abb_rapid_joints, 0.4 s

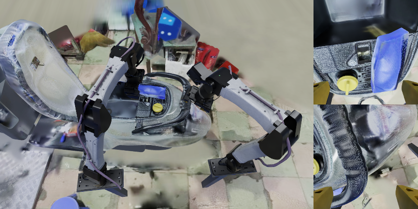R joints 32 82 78 -72 0 64, 246 -152 848, 22 14 -97, -49 -84 -23, 67. L joints -28 120 124 -87 5 -101, 368 98 840, 8 -12 -99, 95 -29 11, 80. Camera -162 44 1563, 51 -3 -86, -10 -99 -2
T_ROB_R: MoveAbsJ [32.3,81.7,78.3,-71.9,0.4,63.6], vmax, fine, tool0;
T_ROB_R: g_MoveTo 66.9;
T_ROB_L: MoveAbsJ [-28.2,120.0,123.9,-86.7,4.6,-101.1], vmax, fine, tool0;
T_ROB_L: g_MoveTo 79.8;

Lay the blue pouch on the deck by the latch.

T_ROB_R: g_MoveTo 67.9;
T_ROB_L: MoveAbsJ [-28.2,120.4,123.1,-86.1,3.6,-101.1], vmax, fine, tool0;
T_ROB_L: g_MoveTo 79.7;
